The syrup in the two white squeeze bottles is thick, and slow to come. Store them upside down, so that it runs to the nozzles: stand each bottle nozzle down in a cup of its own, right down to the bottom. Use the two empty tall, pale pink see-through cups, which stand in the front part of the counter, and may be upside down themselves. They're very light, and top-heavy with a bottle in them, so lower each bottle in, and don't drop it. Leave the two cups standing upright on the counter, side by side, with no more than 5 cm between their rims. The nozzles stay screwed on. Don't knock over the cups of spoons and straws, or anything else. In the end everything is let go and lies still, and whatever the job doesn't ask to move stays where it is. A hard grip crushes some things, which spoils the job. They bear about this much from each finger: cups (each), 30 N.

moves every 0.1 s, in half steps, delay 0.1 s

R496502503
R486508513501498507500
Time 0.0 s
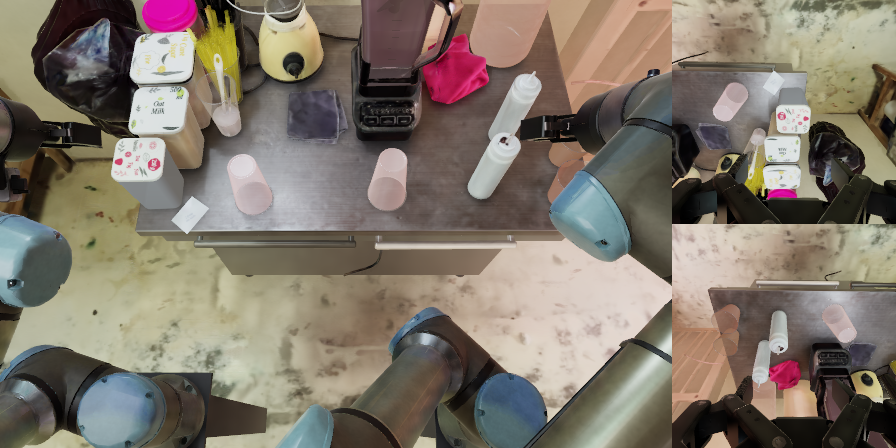C567 R579646352499587549400499500088 L398650353500588547400500500088

R469518526500494516500
R451528539501490526500
R431538549502488533500
R414544555500486541500
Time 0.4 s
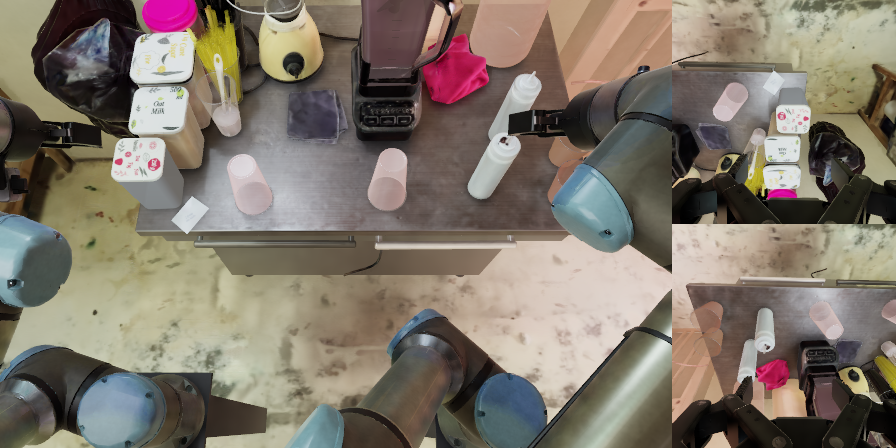C567 R572649357488586549401489496088 L398650353500588547400500500088

R397546561498486549500
R379546560495484557500
R364546559493486562500
R351544554488486567500
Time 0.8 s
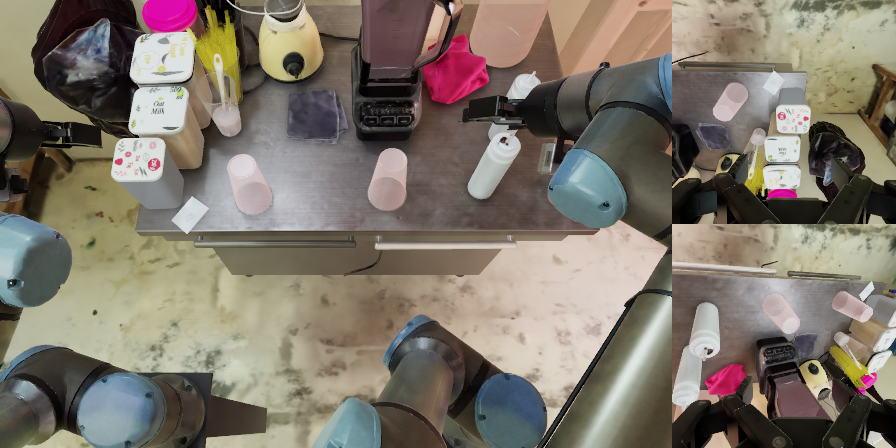C567 R553657368458578546410458488088 L398650353500588547400500500088

R343540547483488571500
R338536540478488575500
R337530532473490577500
R338526524468492578500
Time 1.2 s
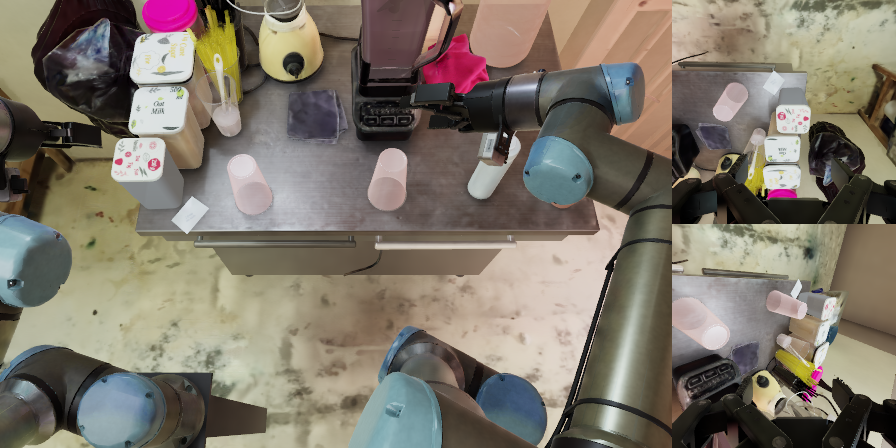C567 R525664376424556534438422489088 L398650353500588547400500500088

R343524518461494577500
R352526513455496576500
R361528511449498575500
R372534508445500573500
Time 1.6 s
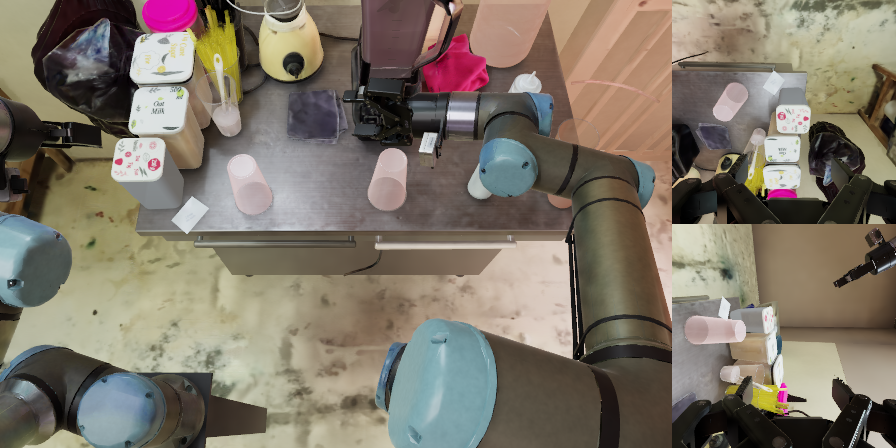C567 R494670379403515521487402514088 L398650353500588547400500500088

R383542508441504568500
R397554508440504562500
R408566505436506556500
R418578502437508552500
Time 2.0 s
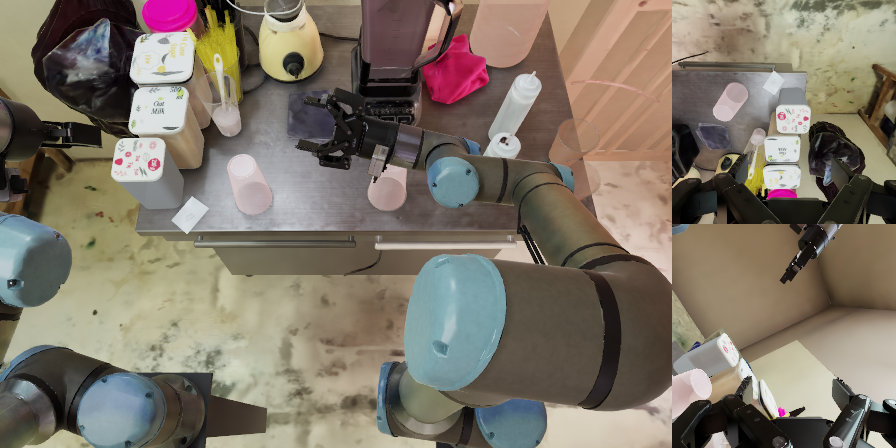C567 R477677381404487523522413544088 L398650353500588547400500500088

R429588499435510546500
R438600495438512541500
R449606489439512535500
R458612485445514529500
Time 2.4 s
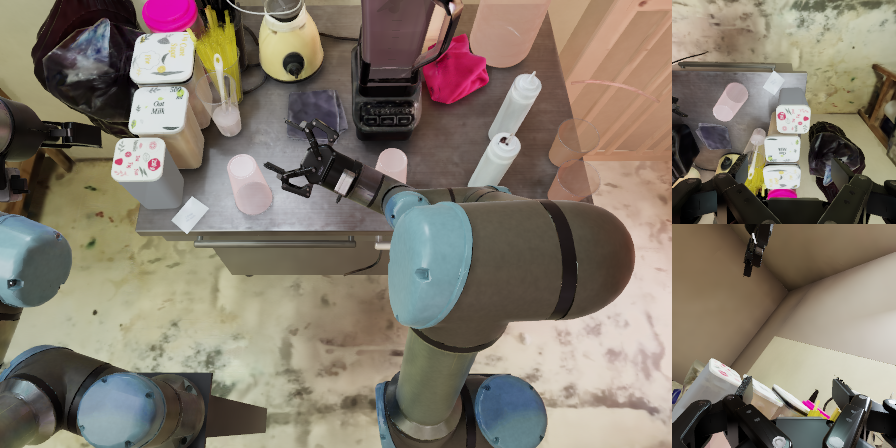C567 R464693380412472537547447570088 L398650353500588547400500500088

R468614480447514525500
R474612476453514519500
R482606474454514516500
R488596473462512511500
